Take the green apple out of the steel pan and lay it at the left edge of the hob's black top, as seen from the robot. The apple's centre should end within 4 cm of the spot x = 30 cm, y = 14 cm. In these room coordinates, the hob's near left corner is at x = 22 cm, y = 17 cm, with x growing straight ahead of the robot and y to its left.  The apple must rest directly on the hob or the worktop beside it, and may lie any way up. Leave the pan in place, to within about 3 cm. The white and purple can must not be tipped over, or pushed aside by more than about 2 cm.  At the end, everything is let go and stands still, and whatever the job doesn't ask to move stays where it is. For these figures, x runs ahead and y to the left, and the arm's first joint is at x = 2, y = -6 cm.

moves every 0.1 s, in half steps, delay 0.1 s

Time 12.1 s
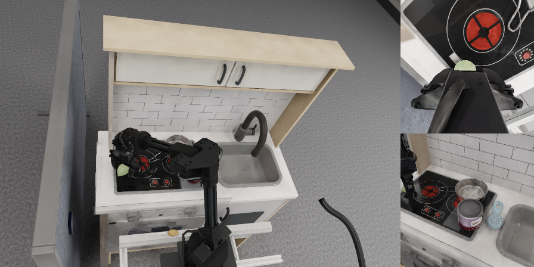C549 R494703368501600498409502541042

R496470505
R499492502
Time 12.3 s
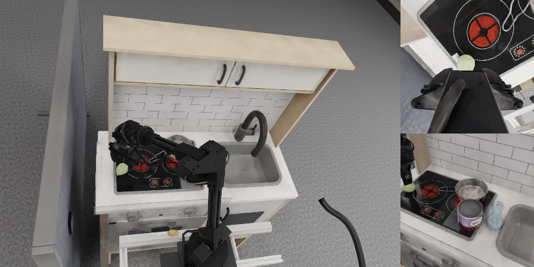C549 R493697369499600500409499541042

R500496500
R500496500
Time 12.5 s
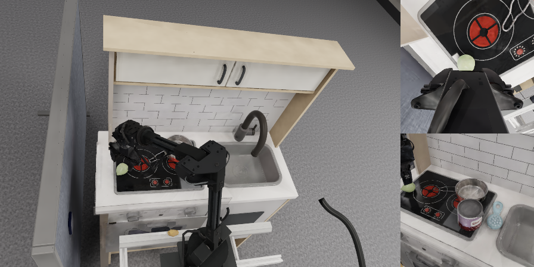C549 R493697369499600500409499541042

R500496500
R499496502
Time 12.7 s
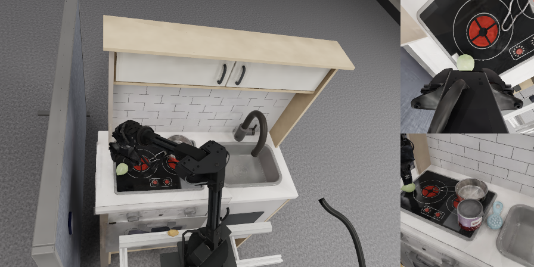C549 R493697369500600500409500541042

hold
hold
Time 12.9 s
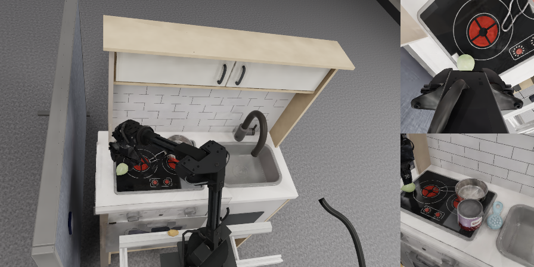C549 R493697369500600500409500541042

hold
hold
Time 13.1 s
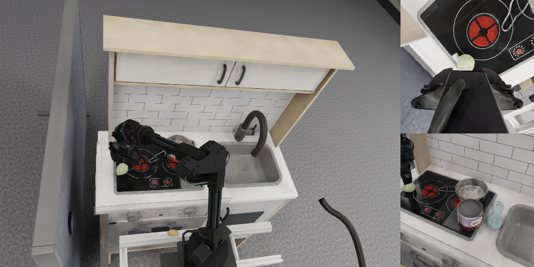C549 R493697369500600500409500541042

hold
hold
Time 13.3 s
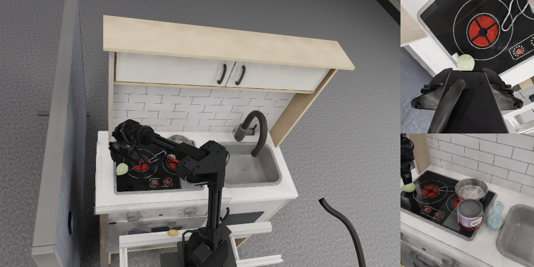C549 R493697369500600500409500541042

hold
hold
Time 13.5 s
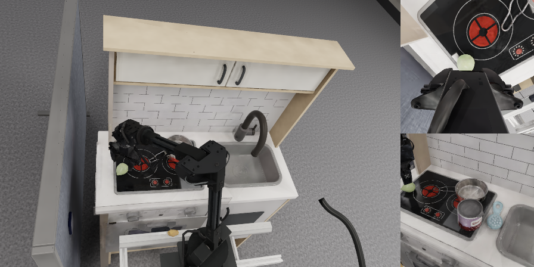C549 R493697369500600500409500541042

hold
hold
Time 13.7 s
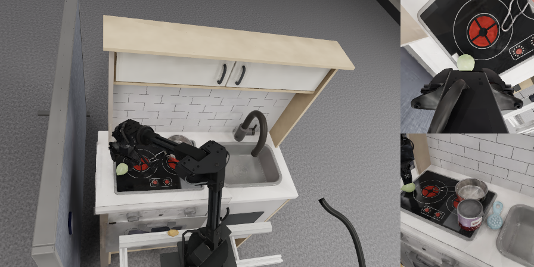C549 R493697369500600500409500541042

hold
hold
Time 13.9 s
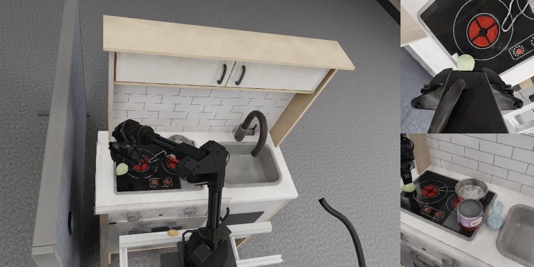C549 R493697369500600500409500541042

hold
hold
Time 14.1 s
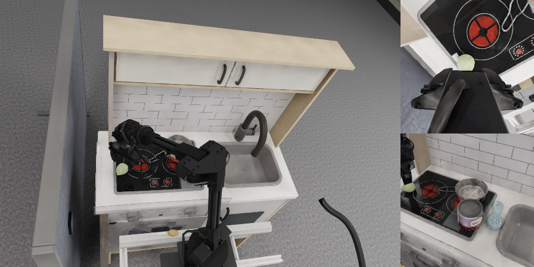C549 R493697369500600500409500541042

done
